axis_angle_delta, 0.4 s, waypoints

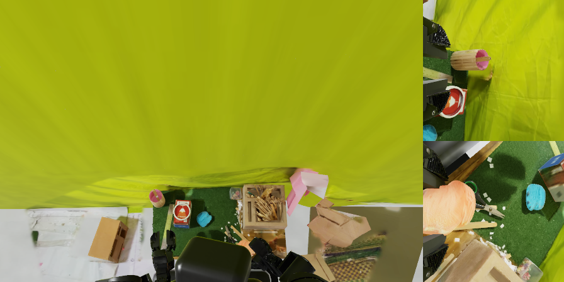R 211 -166 83, 39 39 -84, 71 -70 0, 59. L 262 211 192, 87 13 -47, 15 -99 0, 30. Camera 59 21 1600, 41 -1 -91, -1 -100 1

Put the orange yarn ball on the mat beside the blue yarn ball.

right position: 1.2 6.3 -0.1; rotation: 0.19 0.04 0.98 1.9; gripper: 3.0
left position: 0.0 0.0 0.0; gripper: 3.0
